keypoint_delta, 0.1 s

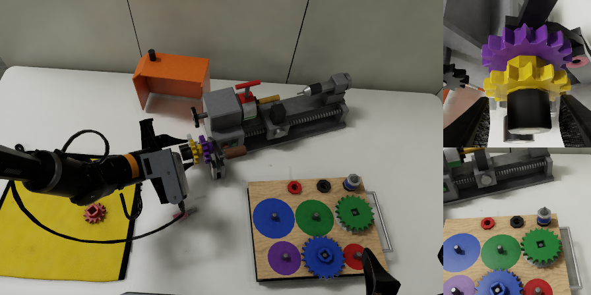R 237 441 96, -8 50 86, 100 7 5, 100. L -77 609 343, 64 54 54, 25 52 -82, 42. Camera 708, 0 86 51, 100 0 0

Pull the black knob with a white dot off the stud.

R500500500 L500500500499498504501503496
